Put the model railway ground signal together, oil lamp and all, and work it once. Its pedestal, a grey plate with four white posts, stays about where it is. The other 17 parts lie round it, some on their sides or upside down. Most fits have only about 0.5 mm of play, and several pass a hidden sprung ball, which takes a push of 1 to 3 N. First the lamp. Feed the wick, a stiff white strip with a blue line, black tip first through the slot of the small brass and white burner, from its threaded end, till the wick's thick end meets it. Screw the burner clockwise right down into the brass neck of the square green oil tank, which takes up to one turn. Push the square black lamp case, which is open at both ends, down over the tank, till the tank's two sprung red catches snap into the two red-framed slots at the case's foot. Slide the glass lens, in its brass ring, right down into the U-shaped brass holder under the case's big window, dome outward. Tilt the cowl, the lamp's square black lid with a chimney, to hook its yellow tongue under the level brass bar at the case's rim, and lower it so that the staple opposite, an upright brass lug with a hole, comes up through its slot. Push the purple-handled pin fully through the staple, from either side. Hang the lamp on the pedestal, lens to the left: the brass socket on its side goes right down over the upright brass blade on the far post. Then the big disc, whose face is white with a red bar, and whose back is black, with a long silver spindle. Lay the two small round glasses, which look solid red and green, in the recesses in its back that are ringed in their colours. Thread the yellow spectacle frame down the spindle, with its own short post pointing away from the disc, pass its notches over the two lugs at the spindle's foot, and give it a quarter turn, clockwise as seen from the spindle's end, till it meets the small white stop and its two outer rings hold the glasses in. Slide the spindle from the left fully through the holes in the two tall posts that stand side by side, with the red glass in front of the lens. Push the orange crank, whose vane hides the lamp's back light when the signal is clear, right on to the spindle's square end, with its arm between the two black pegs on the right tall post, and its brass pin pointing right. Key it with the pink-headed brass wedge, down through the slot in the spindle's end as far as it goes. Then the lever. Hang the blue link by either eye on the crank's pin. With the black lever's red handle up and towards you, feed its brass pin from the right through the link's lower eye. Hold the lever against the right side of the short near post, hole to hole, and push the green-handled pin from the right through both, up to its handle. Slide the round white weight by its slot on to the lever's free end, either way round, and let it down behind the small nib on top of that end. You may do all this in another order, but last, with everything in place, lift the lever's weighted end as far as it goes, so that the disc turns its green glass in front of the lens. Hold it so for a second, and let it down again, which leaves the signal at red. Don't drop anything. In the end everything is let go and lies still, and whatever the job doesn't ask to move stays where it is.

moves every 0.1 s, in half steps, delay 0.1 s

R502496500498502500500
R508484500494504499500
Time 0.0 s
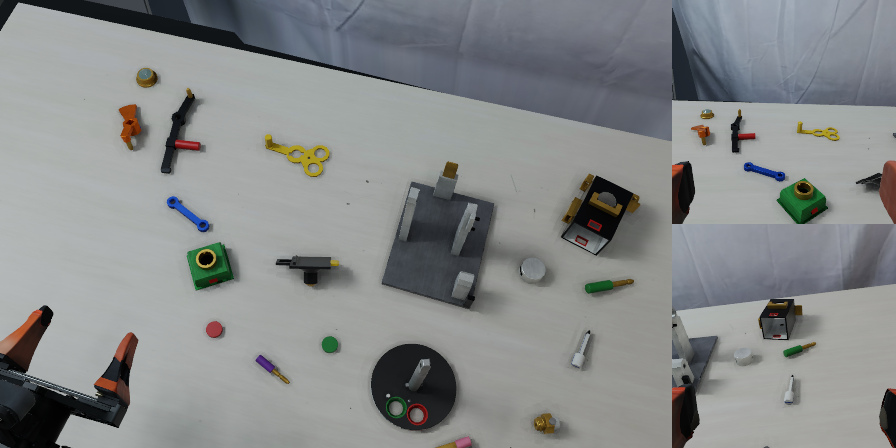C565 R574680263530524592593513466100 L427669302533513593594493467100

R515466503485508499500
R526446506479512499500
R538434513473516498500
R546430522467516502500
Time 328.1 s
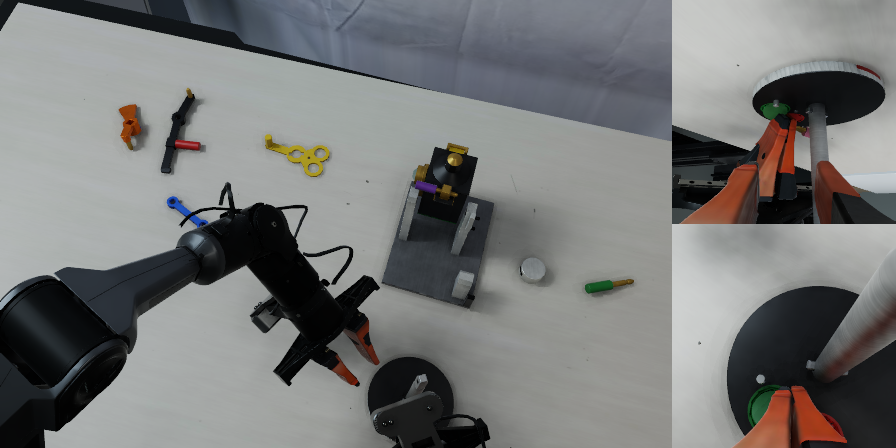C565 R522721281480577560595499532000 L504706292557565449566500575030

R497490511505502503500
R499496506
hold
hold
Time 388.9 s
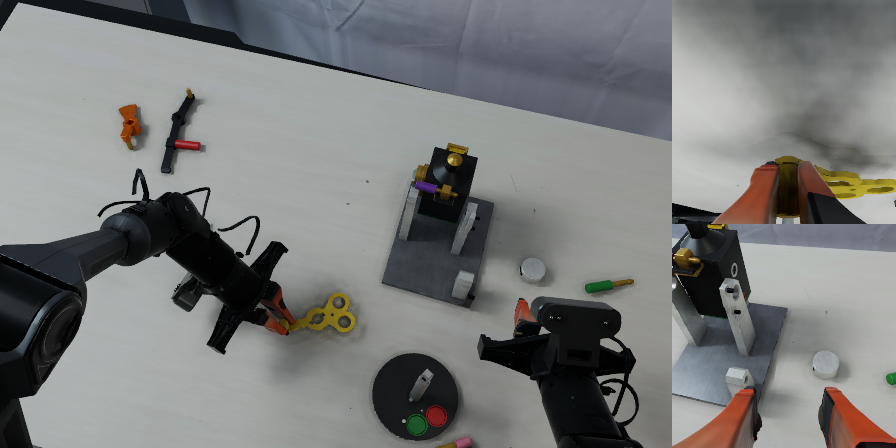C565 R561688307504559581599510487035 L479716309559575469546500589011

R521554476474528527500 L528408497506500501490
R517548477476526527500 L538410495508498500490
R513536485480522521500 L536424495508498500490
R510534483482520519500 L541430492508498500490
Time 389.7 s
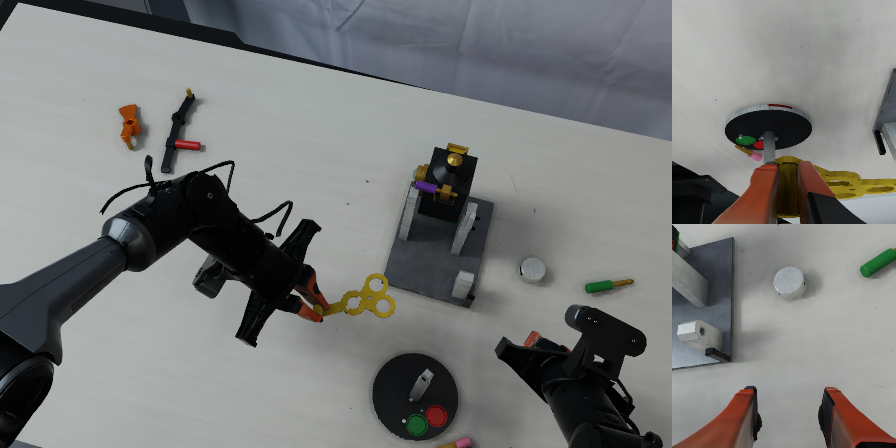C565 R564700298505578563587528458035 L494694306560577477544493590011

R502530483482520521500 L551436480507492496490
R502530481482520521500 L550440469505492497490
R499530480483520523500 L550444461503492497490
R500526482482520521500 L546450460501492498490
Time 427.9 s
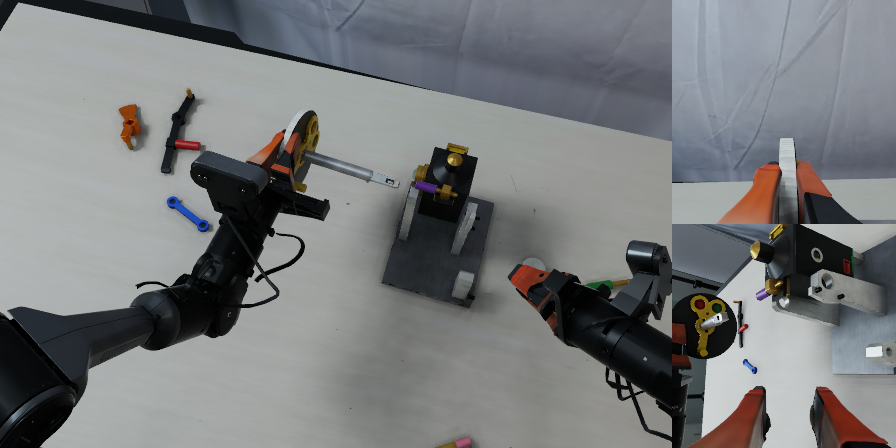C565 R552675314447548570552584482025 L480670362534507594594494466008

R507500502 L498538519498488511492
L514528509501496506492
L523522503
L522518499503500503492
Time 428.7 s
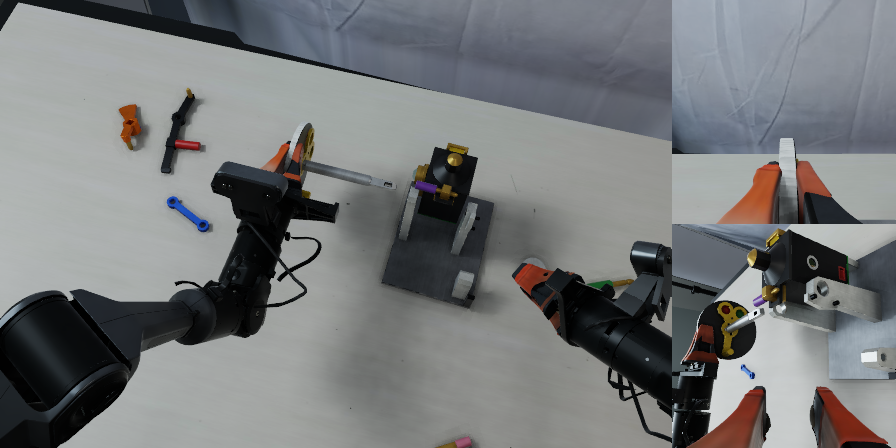C565 R552675314448548570552583482025 L483679363530510595595497470008

L515508501
L513506501
L510502500
L506496501
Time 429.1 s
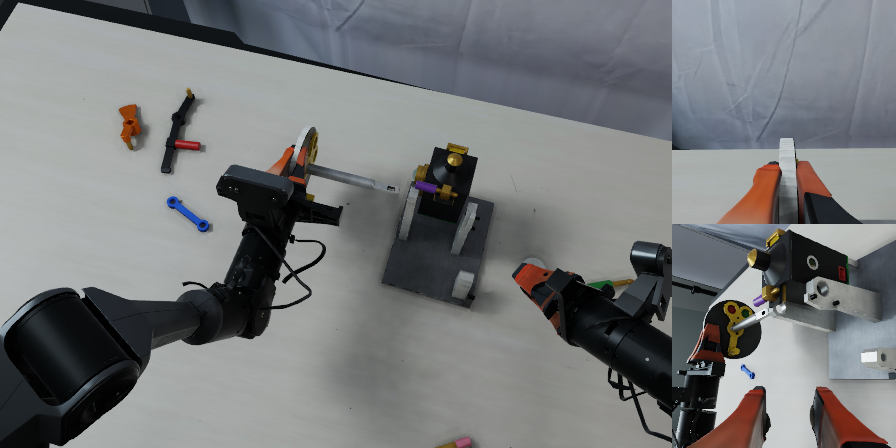C565 R552675314448548570552583482025 L484681363531511595595498469008

L506494501
L504492501
L504492501
L504496501
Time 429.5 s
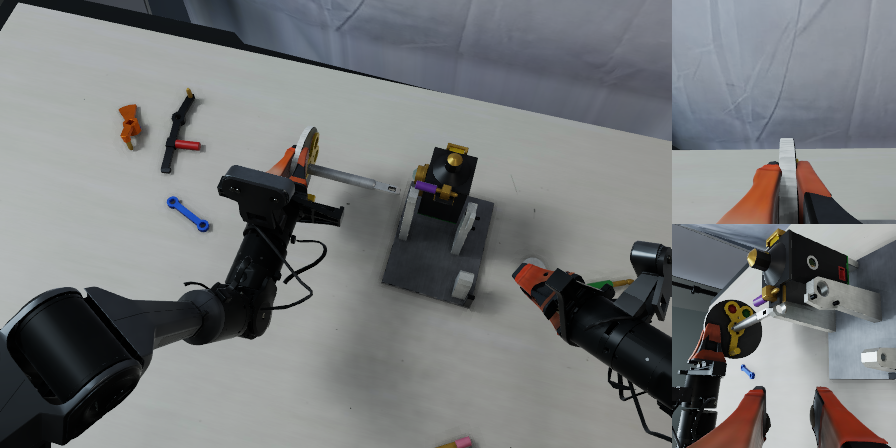C565 R552675314448548570552583482025 L484680363531510595595498470008

L504498499
hold
hold
hold
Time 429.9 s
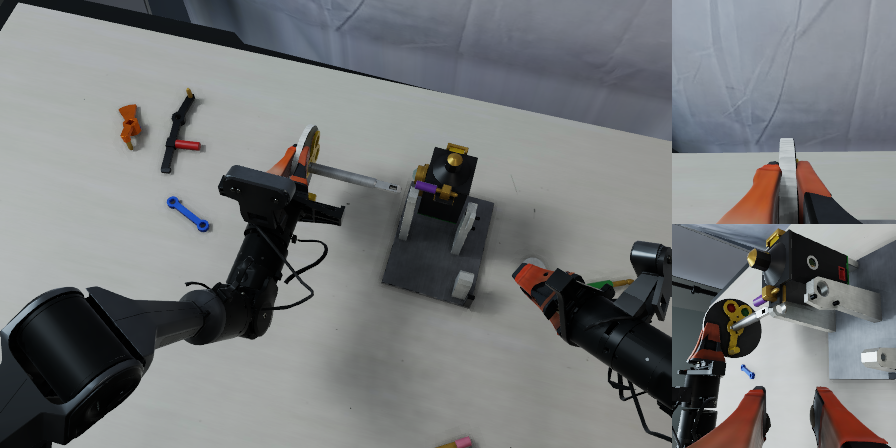C565 R552675314448548570552583482025 L485680363531510595595498469008

hold
L500500502497502503492
L502502501493504504492
L508504500493504504492
L514500497496504501492
L514494497
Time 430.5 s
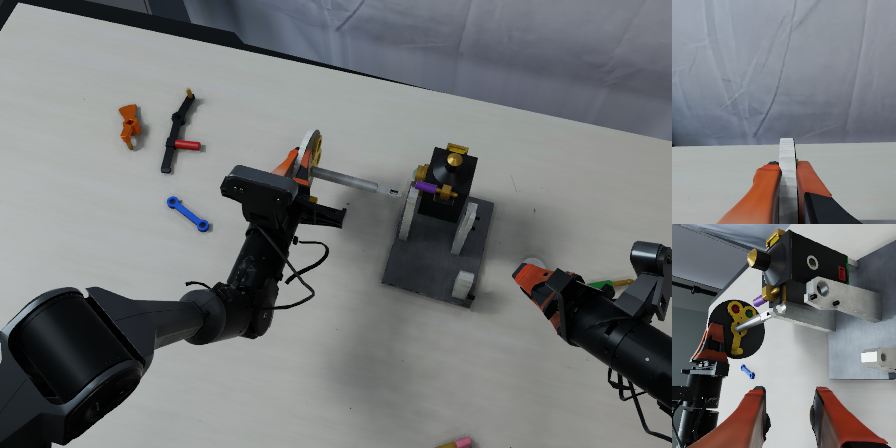C565 R552675314448548570552583482025 L486682363532513594595498468008

L513494495
L509496496
L504498499
hold
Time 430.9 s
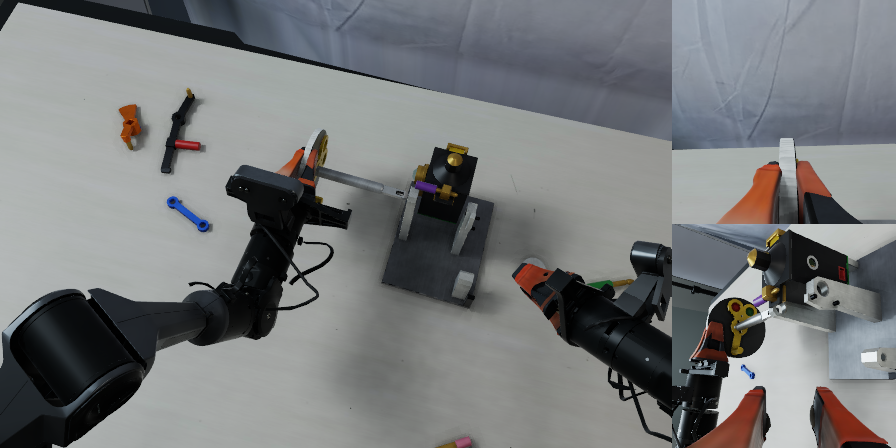C565 R552675314448548570552583482025 L488681363533512594594498467008

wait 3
L500500500496498501492
L503500497
L507500496
L509498496
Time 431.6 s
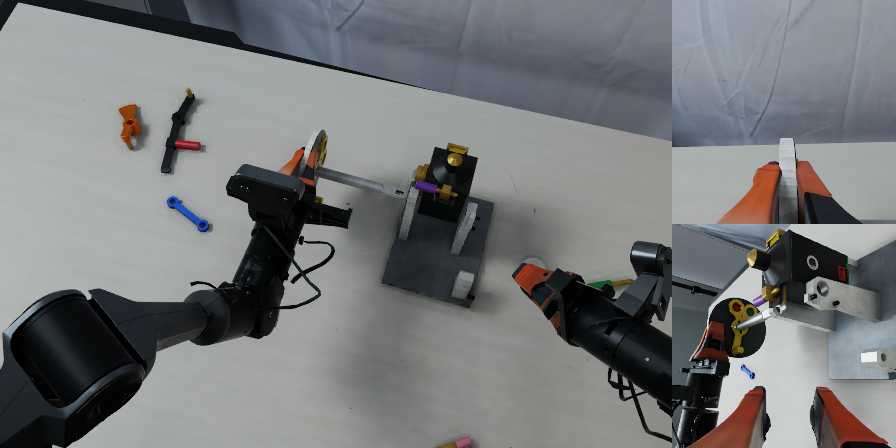C565 R552675314448548570552583482025 L488682363532514594595498468008

L513496495
L517496492
L518498491498502499492
L520500491
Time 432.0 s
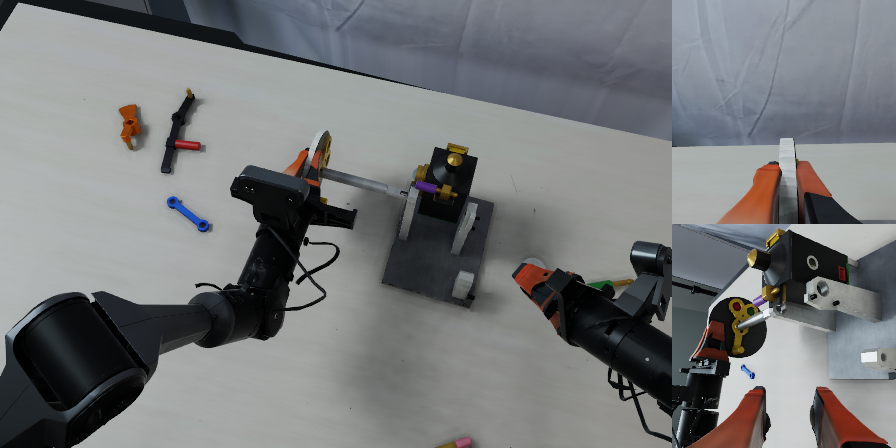C565 R552675314448548570552583482025 L489681362531514594595497469008

L500500500500500500492
hold
hold
hold
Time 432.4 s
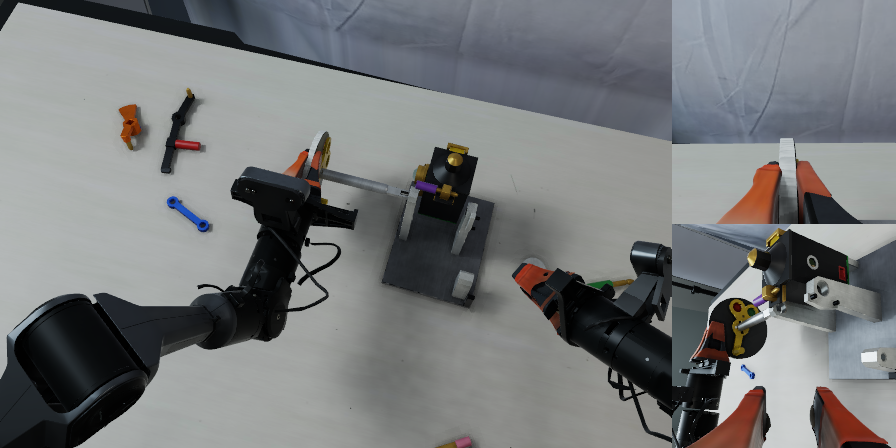C565 R552675314448548570552583482025 L490681362531514594595497469008

L509500496
L515498494502504501492
L519496493502506501492
L523496492504506501492
L525496492504506501492
L529496491504506501492
L525498492
L519498493
L519498493
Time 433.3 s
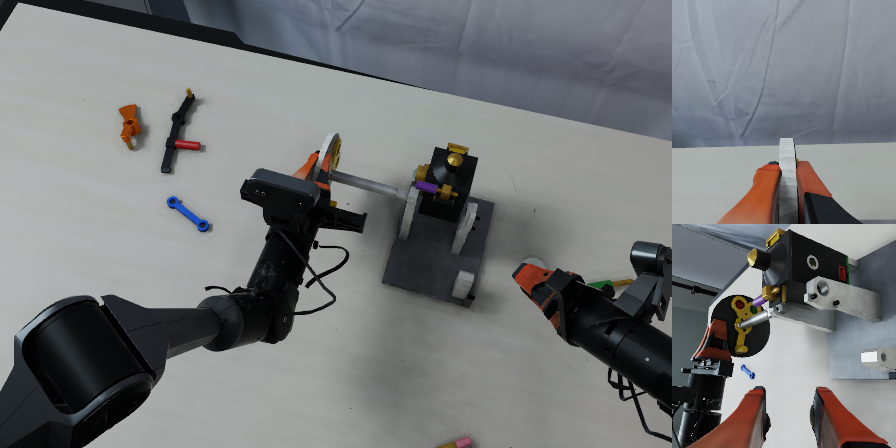C565 R552675314448548570552583482025 L493681361533513594594498467008

L519500493
L518500491
L518500491
L517500492500500498492
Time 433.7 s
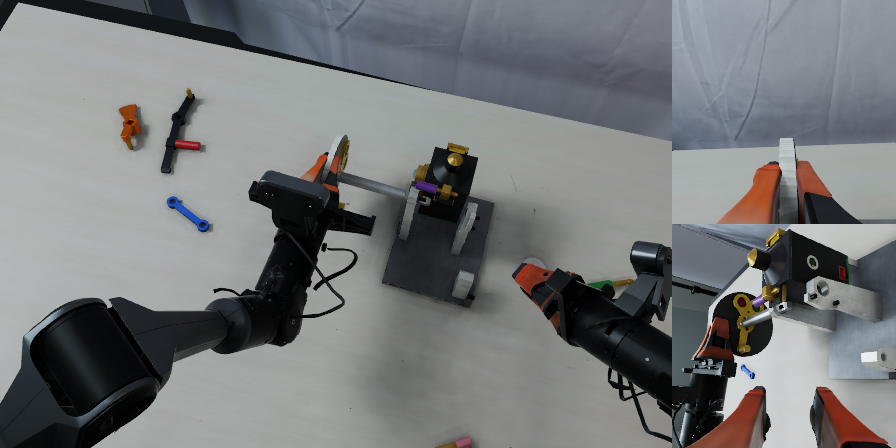C565 R552675314448548570552583482025 L495681360533512593594499467008

L517500494
L519502493
L520502491
L518502491
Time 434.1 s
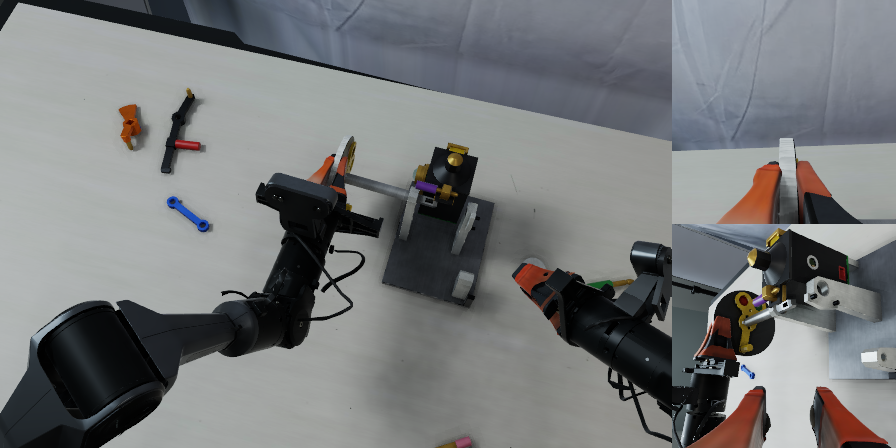C565 R552675314448548570552583482025 L498680360533512594594499467008

L518502491
L521502493
L519502493
L518502491
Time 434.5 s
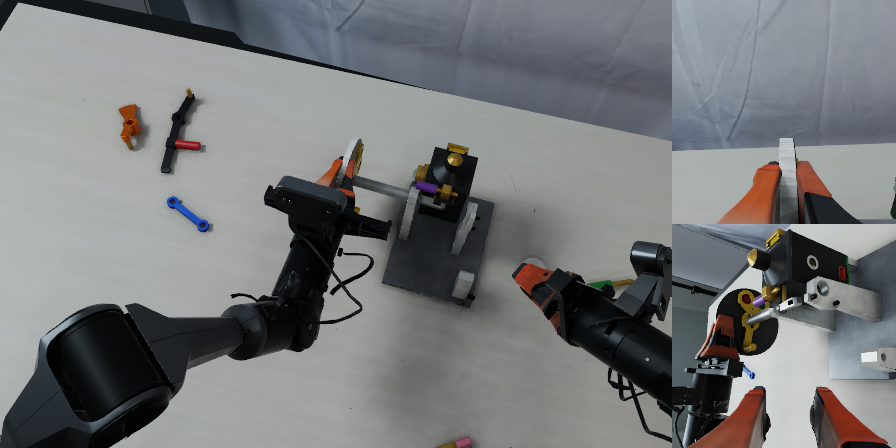C565 R552675314448548570552583482025 L501680359534512593594499466008

L518502491
L519502493
L519502493
L519502493
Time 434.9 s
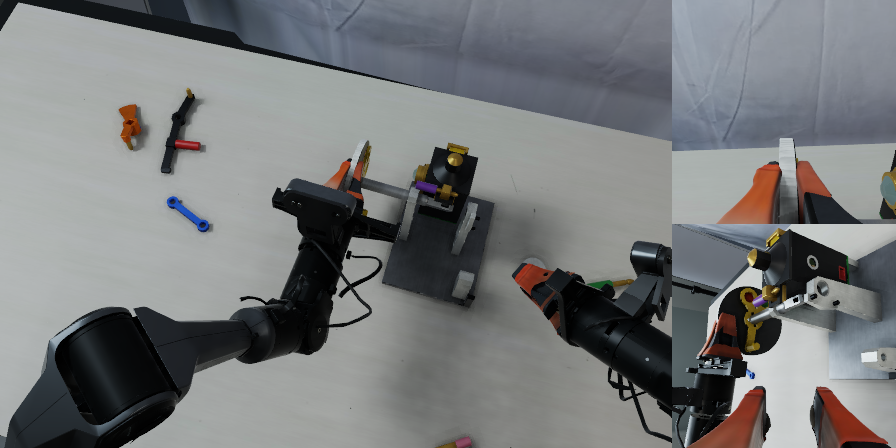C565 R552675314448548570552583482025 L503680358533512593594499466008

L517502494
L519502493
L519502493
L517502494
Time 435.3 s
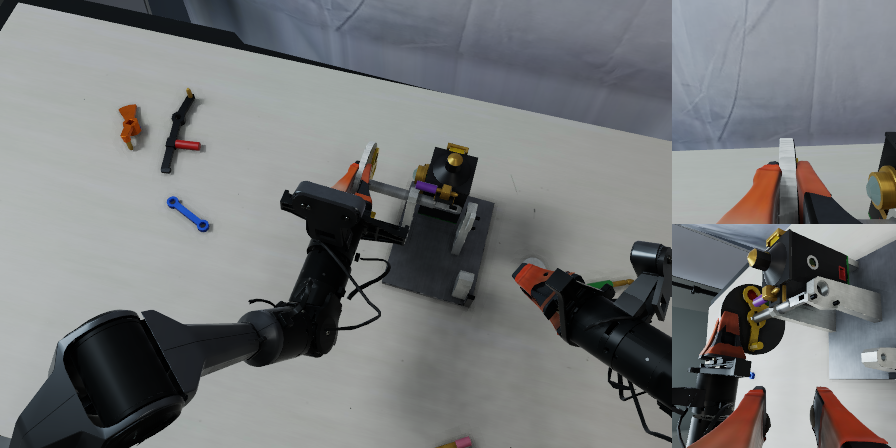C565 R552675314448548570552583482025 L506681357534512593594498466008

L515502494
L517502494
L515502494
L511502495
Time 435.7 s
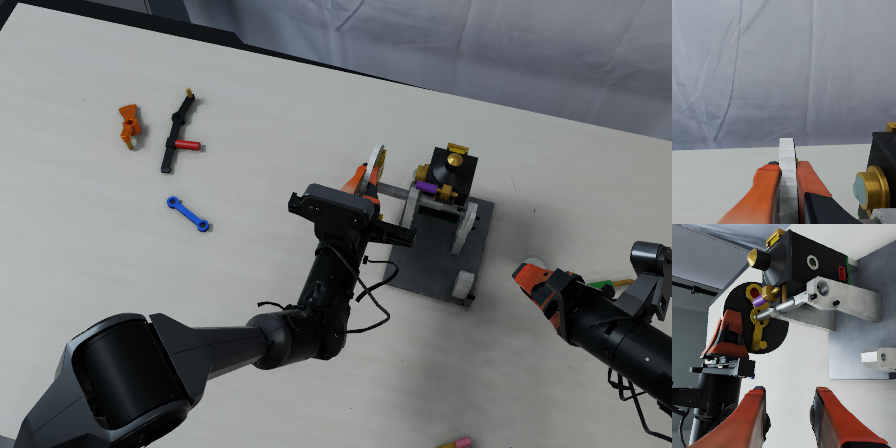C565 R552675314448548570552583482025 L508681356533512594594499467008

L513502495
L519502493
L520502491
L522502490
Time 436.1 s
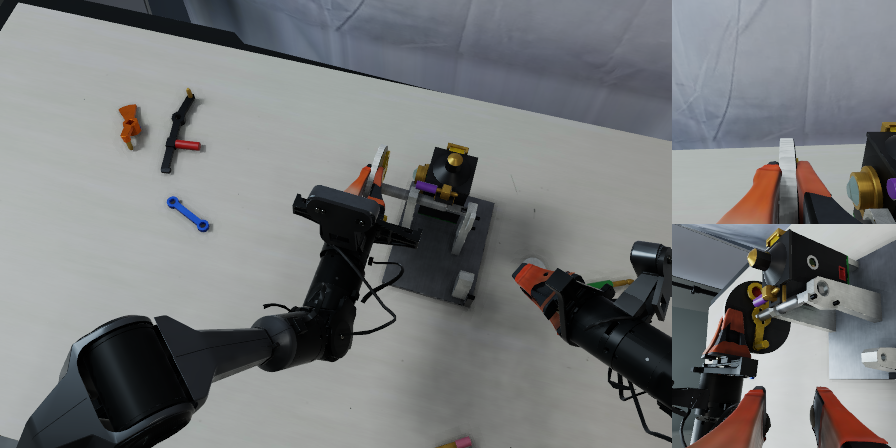C565 R552675314448548570552583482025 L510681356533512594594499467008

L500500500
L500500500
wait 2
L507502494
L512502491
L516502490500502498492
L520502489
L520500489
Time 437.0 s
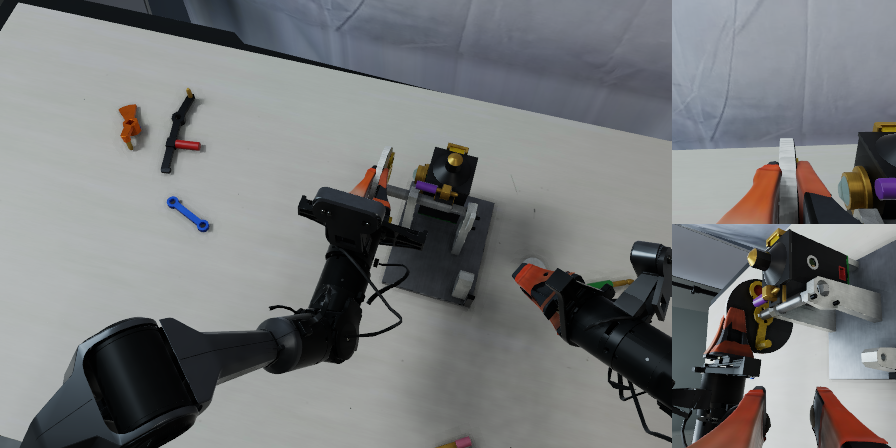C565 R552675314448548570552583482026 L511681355533512594594498467008

L522500489498502499492
L522500489
L522502490
L526502488
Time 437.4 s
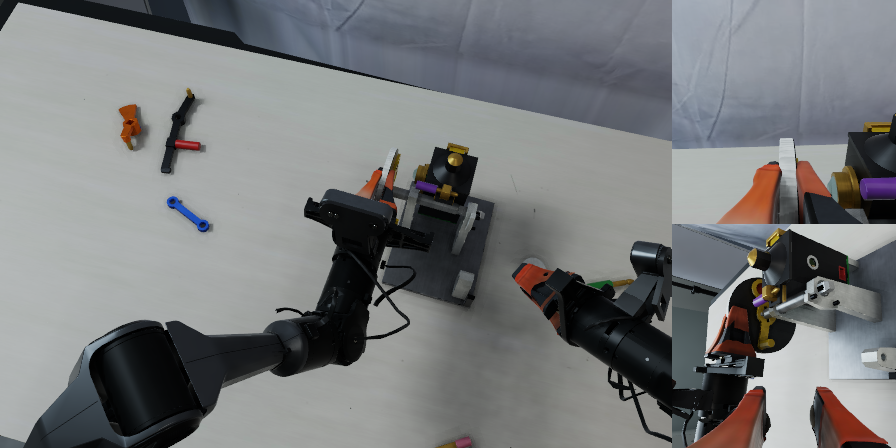C565 R552675314448548570552583482026 L513681354533512594594498467008

L526502488
L524500488
L522502490
L522502490
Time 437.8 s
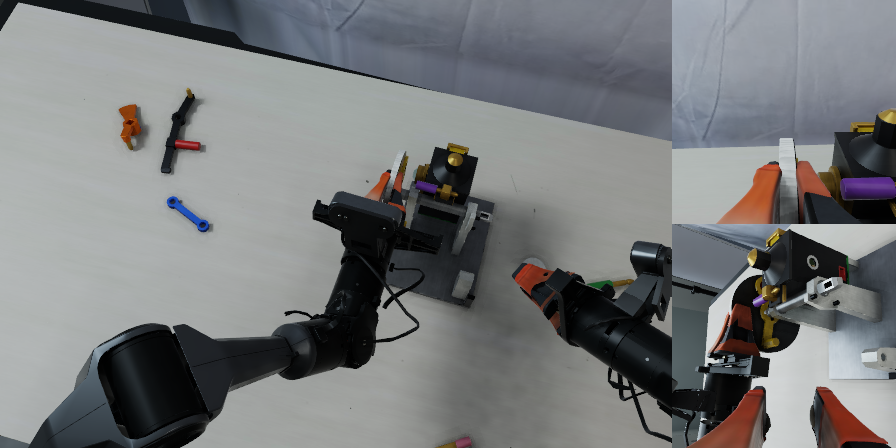C565 R552675314448548570552583482026 L516681354533512594594498467008

L524502488
L526502488500504498492
L522502489
L520502489
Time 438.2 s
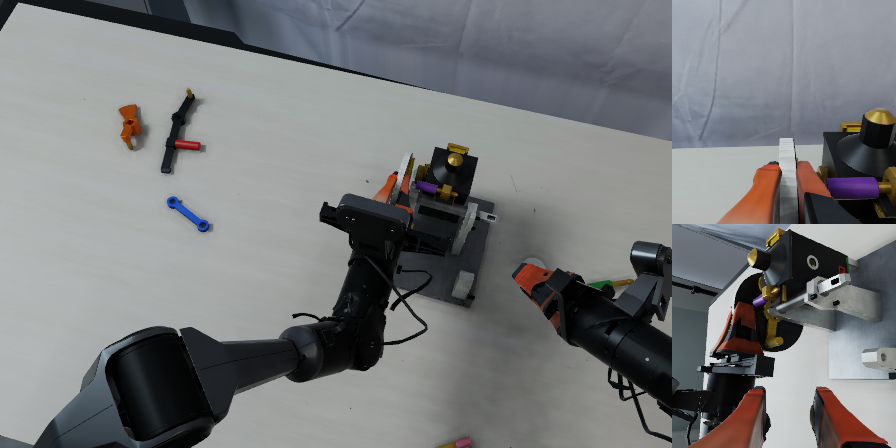C565 R552675314448548570552583482026 L518681353533512594594498467008

L519502487498506499492
L519502487498506499492
L518504488
L518502488
L518502488
L518504488
L518502488
L516502490
L516502490
L514502490
L514502490
L512502491
L500500500500500500492
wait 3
L499500502500500500514
L495498505500498500513
